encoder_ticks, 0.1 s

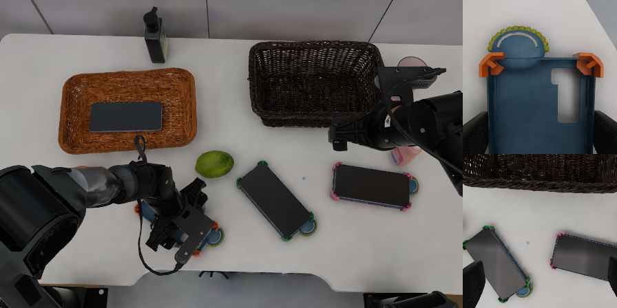R joints 14 77 -62 0 58 10, 296 -227 237, 31 13 -94, 12 -99 -9, 99. L joints -39 110 -42 -32 30 112, 169 87 20, -16 -21 -96, -83 56 1, 79. Camera 3 1 907, 35 0 -94, 2 -100 1
2206,2921,1345,2050,2713,2159,99,1600,3303,1567,1682,2395,3327,79

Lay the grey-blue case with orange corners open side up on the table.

2206,2921,1345,2050,2713,2159,100,1599,3306,1564,1693,2402,3315,92
